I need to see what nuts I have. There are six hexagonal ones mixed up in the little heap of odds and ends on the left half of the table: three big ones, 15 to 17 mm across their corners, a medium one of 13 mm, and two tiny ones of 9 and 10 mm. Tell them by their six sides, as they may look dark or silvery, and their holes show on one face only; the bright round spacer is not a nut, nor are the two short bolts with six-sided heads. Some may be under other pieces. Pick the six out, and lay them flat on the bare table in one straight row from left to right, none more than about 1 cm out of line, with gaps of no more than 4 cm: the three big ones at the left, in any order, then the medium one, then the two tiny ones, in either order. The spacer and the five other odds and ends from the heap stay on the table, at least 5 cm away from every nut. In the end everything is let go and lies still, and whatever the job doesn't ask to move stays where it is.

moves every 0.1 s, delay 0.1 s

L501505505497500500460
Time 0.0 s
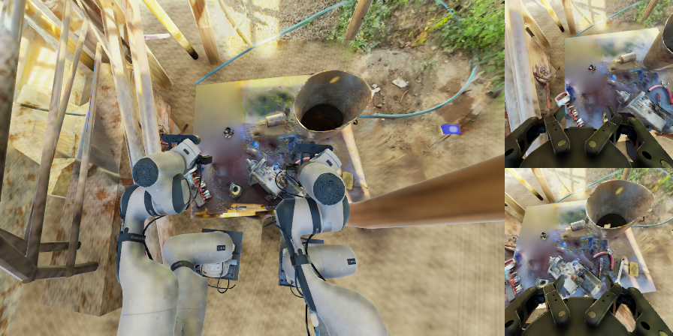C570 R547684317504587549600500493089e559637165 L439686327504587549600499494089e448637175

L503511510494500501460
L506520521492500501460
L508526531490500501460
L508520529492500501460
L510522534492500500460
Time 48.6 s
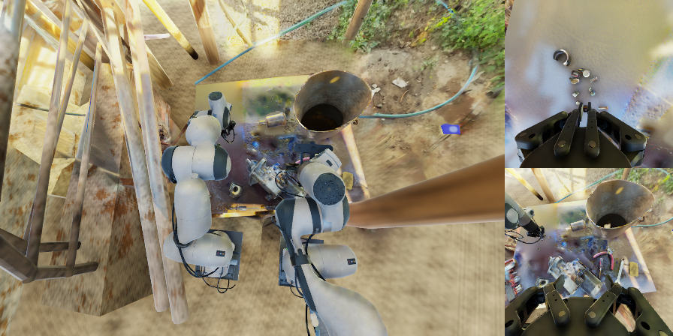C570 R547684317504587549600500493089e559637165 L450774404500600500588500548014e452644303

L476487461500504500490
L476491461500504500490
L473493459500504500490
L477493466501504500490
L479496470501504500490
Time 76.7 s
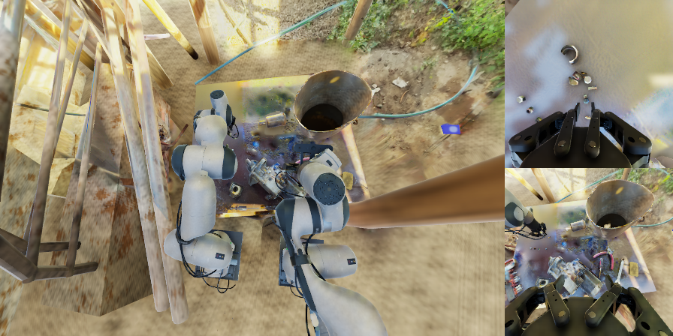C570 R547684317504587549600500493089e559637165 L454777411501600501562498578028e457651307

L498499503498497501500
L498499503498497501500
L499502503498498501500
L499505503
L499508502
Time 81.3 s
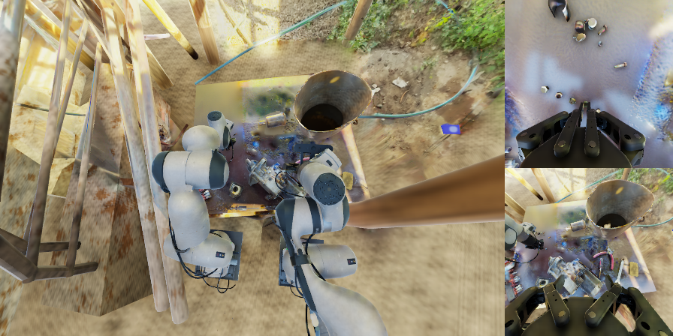C570 R547684317504587549600500493089e559637165 L451779380501600500596499529012e453633293

L500498495500503501490
L500500496
L500502497
L500504498
L500505498
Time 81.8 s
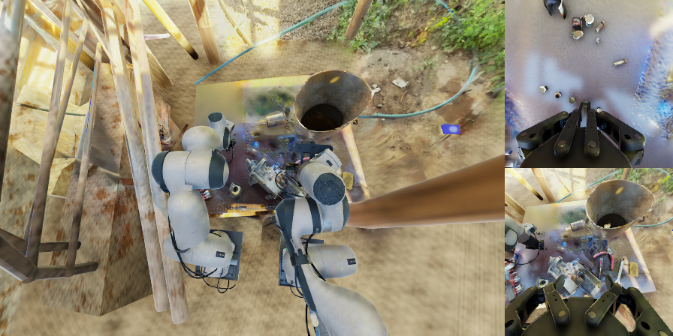C570 R547684317504587549600500493089e559637165 L452780379500600500596500527012e453633293

L500504499
L500503500
L499502501
L499502502
L499502501
L499502501
L500502501
hold
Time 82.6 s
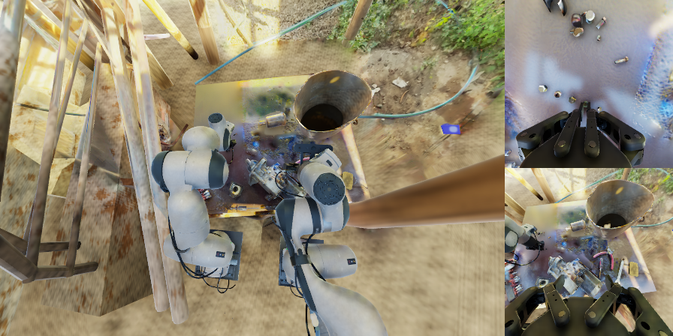C570 R547684317504587549600500493089e559637165 L451781378500600500596500526012e453633293

hold
hold
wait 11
L500500500499500500514
L500500500499500500513
L500500500499500500513
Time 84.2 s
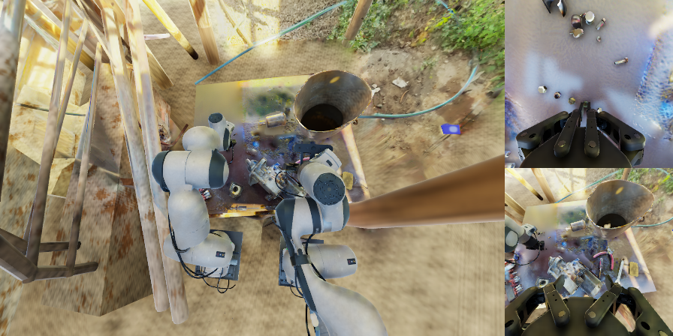C570 R547684317504587549600500493089e559637165 L451781379500600500596500526016e453633294

L500500499499500500505
L500490498
L500481498
L499474508
L499469518
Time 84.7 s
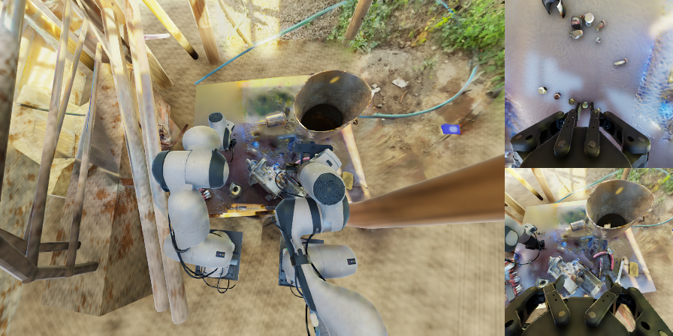C570 R547684317504587549600500493089e559637165 L452780380500600500596500526025e453634294

L497471531
L495476539
L493483545
L493491537
L493499540
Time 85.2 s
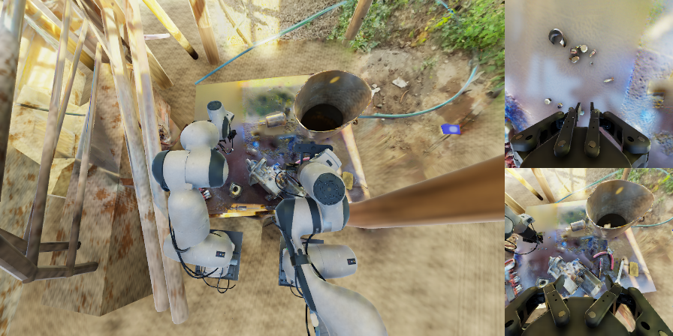C570 R547684317504587549600500493089e559637165 L452771391500600500597499526025e453635295

L494504543
L494505548
L495504541
L495507538
L496508534
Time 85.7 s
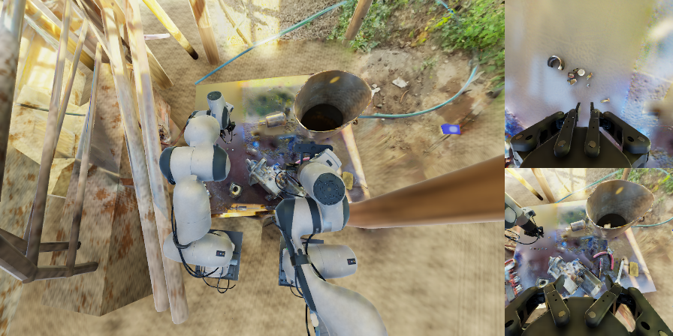C570 R547684317504587549600500493089e559637165 L450773406500600500596500526025e452644303

L497507527
L498507519
L499508512
L499506507
L500505504
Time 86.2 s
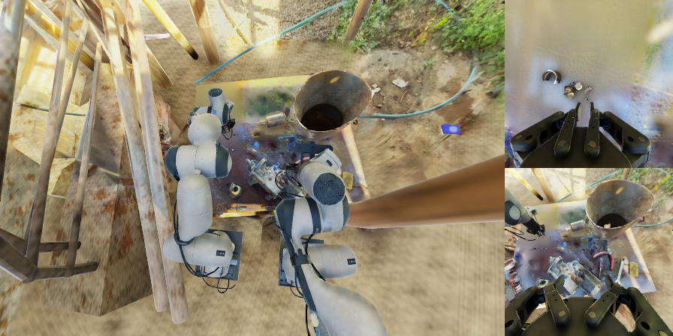C570 R547684317504587549600500493089e559637165 L449776412499600500597501526025e452651307

L500501503
L500498503
L500496503
L500495502
L500495502
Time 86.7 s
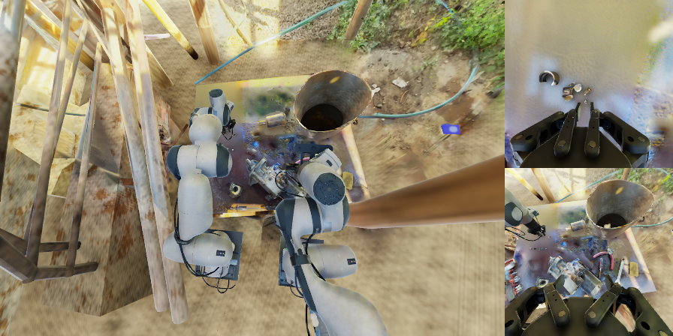C570 R547684317504587549600500493089e559637165 L449778412499600500597501526025e452653308

L500495502
L500498502
L500502501
L501506500
L502509500
L502509501
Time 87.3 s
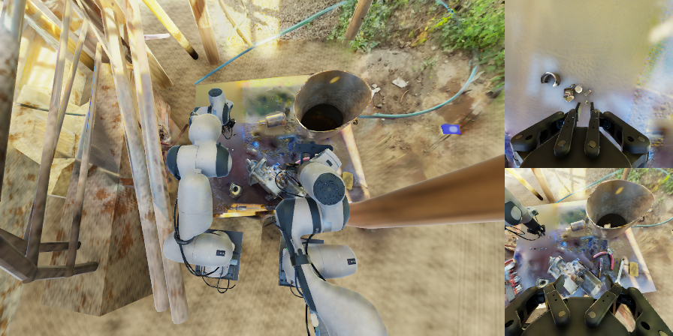C570 R547684317504587549600500493089e559637165 L449778413499600499596501526025e452653308

L502509502
L502507502
L502506501
L501504503
L501502506
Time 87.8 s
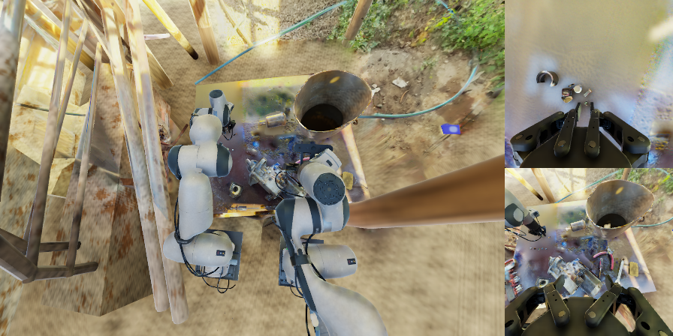C570 R547684317504587549600500493089e559637165 L449781412499600498596501526025e452655309

L501502506
L501502505
L501502504
L502502502
L502502502
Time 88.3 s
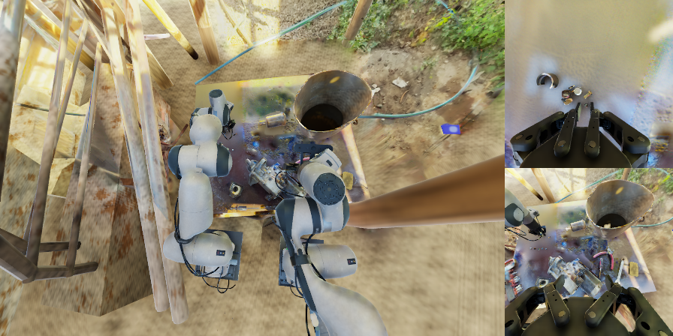C570 R547684317504587549600500493089e559637165 L449781413499600499596501526025e452656310

L501502501
L501502501
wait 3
L501502500501500499475
L501503500501500499475
L500503500500500500478
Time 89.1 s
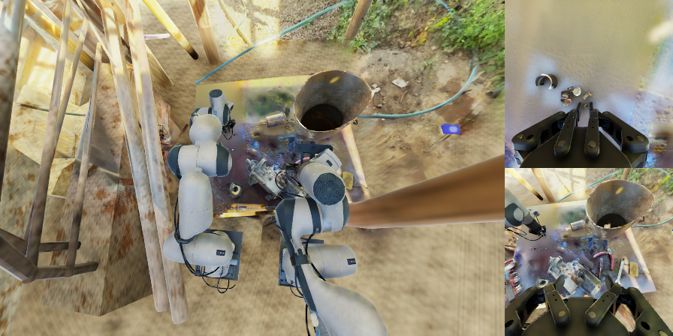C570 R547684317504587549600500493089e559637165 L449781414500600499596500526017e452656310

L498503499500500500487
L497503498500500500493
L497503498500500500493
L497491498500500500493
L497479498
L501471490500501500493
L506464482500503500493
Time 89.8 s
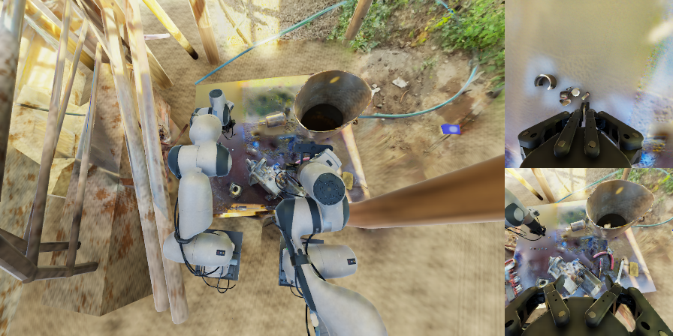C570 R547684317504587549600500493089e559637165 L449780414500600500596500526007e452655309

L513464468499504500493
L519467453499504500493
L520473448498504501493
L522479443499504501493
L521483441500504502493
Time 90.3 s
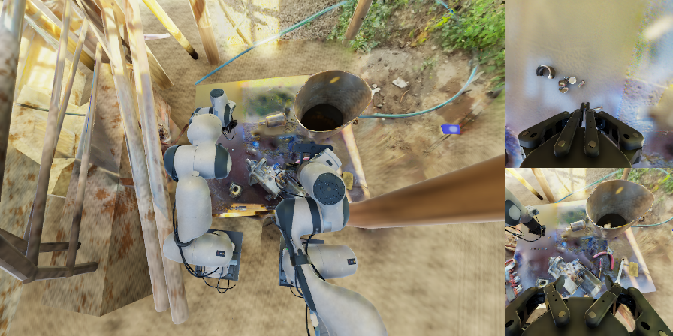C570 R547684317504587549600500493089e559637165 L455774408501600500597499523007e453647305

L520485439500504502493
L514486448500503502493
L514487448500502502493
L514489447501502502493
L513490449501502502493
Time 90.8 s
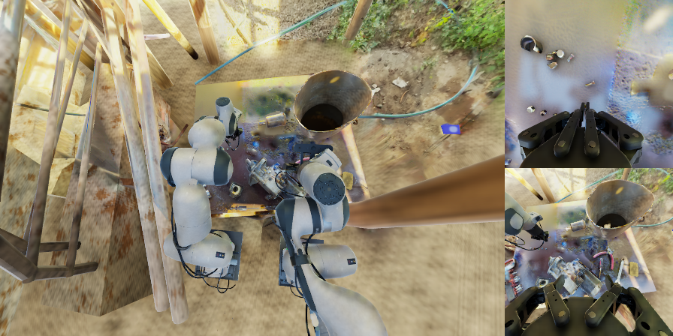C570 R547684317504587549600500493089e559637165 L463774392502600499598498518007e456638297

L512495451501502502493
L510497457501502502493
L506497465501502502493
L502500474501502502493
L499501482501503502493
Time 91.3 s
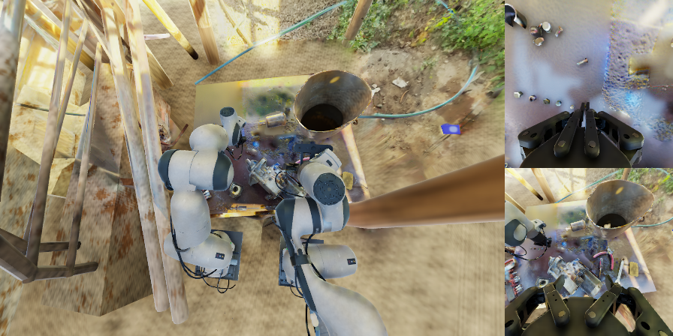C570 R547684317504587549600500493089e559637165 L468777382502600499599498515007e457634293

L497498487501502502493
L497499490501502502493
L497500491501502502493
L497499492
L497498493
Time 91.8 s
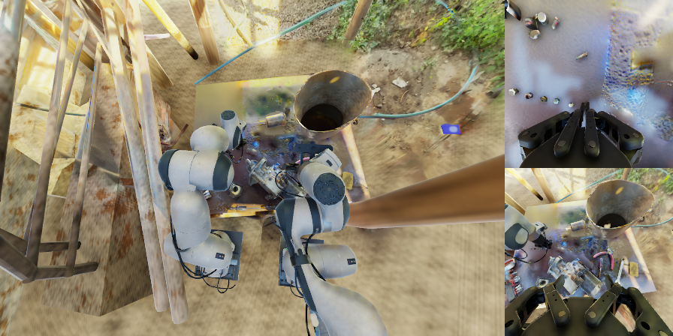C570 R547684317504587549600500493089e559637165 L468779380502600499599498514007e457634293

L497497493
L498495493
L498495494
L498494494
L498494494
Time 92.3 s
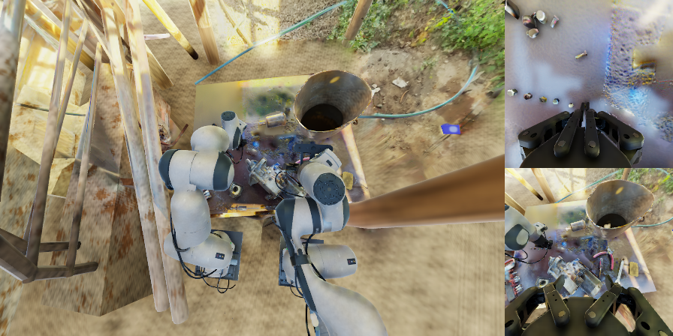C570 R547684317504587549600500493089e559637165 L468780380501600499599499513007e457634294

L499497494
L499499495
L499502496
L499504497
L499503499
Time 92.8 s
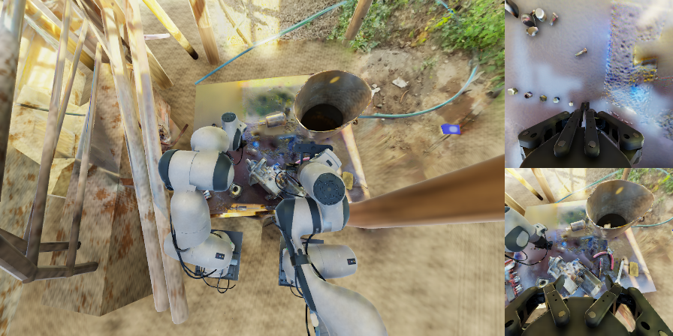C570 R547684317504587549600500493089e559637165 L468780378501600500599499512007e457633293

L499502500
hold
hold
hold
L500501501500499501514
L500501501500499501508
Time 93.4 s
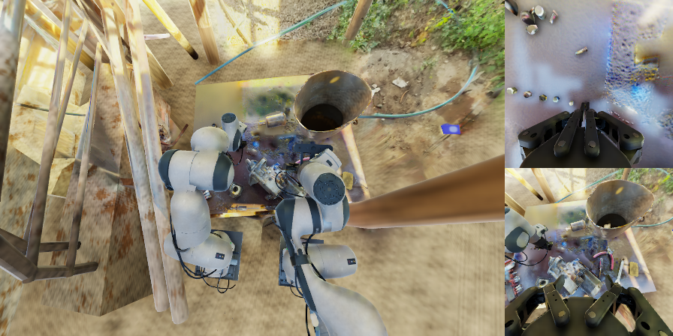C570 R547684317504587549600500493089e559637165 L468781378501600500599500512007e457633293

L500501501500499501508
hold
L499485501
L499469501
L494458497500504500500
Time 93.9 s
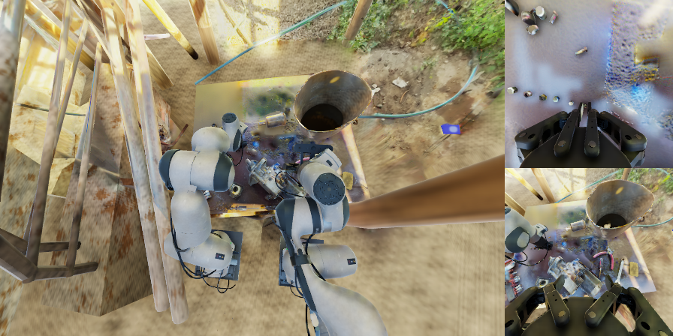C570 R547684317504587549600500493089e559637165 L468780378500600500599500512015e458633292

L488451491499508500500
L482458483498510500540
L479469478497510499540
L479480476497509499540
L481487478497508499540
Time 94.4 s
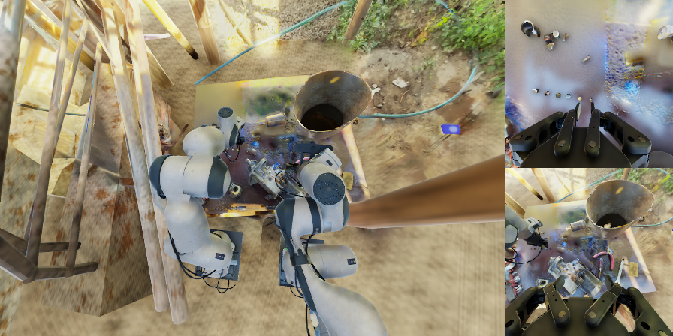C570 R547684317504587549600500493089e559637165 L464768378499600502600501506031e456627286

L485490481497507499540
L491492485498506499540
L492492487498506499535
L492493488498507499527
L491493488498508499518
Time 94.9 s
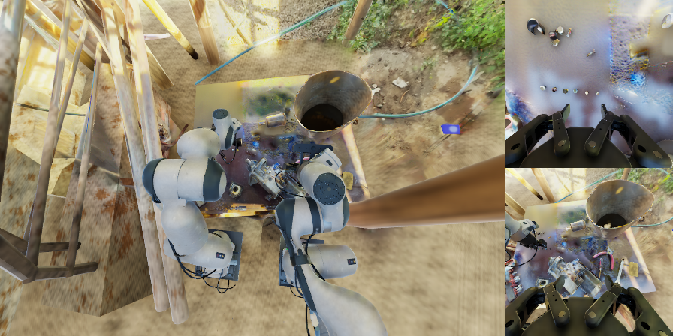C570 R547684317504587549600500493089e559637165 L460766374499600501600501500075e453624283

L490494488498508499509
L491494488499507499500
L494494490499506499500
L496493492499505499500
L498493494499504499500
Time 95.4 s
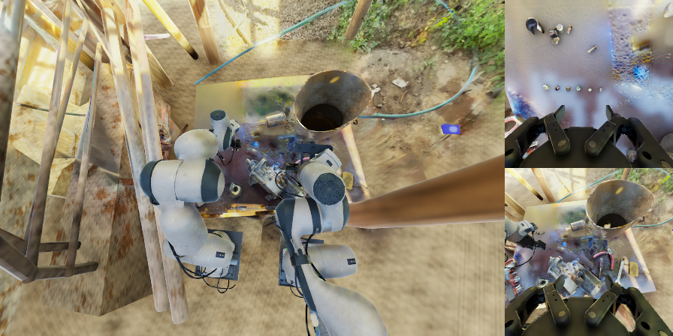C570 R547684317504587549600500493089e559637165 L457766372499600500600501494089e452624282

L499494495499503499500
L499494494
L499494494
L499495495
L500496495
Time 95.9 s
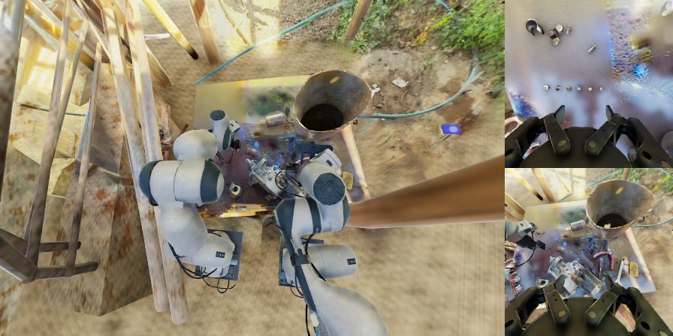C570 R547684317504587549600500493089e559637165 L457766372499600500600501492089e452623282

L500497496
L501499498
hold
hold
hold
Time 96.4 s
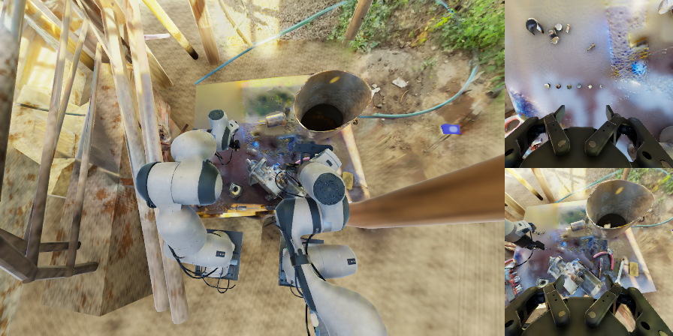C570 R547684317504587549600500493089e559637165 L456764371500600499600500491089e451622280

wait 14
L501500502
hold
hold
hold
hold
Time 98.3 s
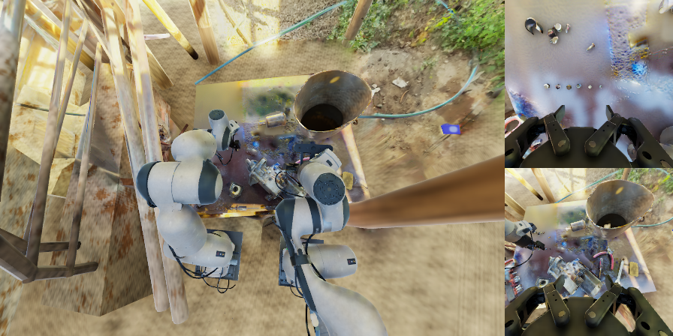C570 R547684317504587549600500493089e559637165 L456765371500600499600500491089e451623281

hold
hold
hold
hold
hold
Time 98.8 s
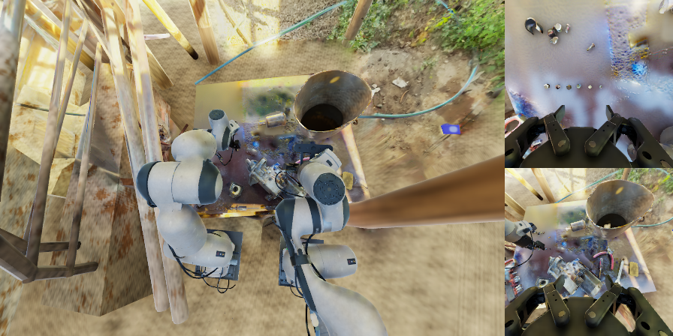C570 R547684317504587549600500493089e559637165 L456765371500600499600500491089e451623281

hold
hold
hold
hold
hold
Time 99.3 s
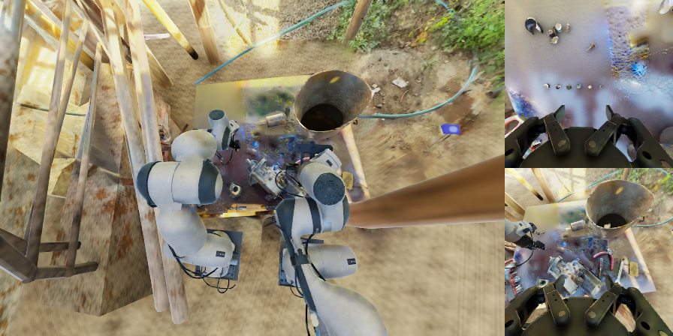C570 R547684317504587549600500493089e559637165 L457765371500600499600500492089e451623281

done
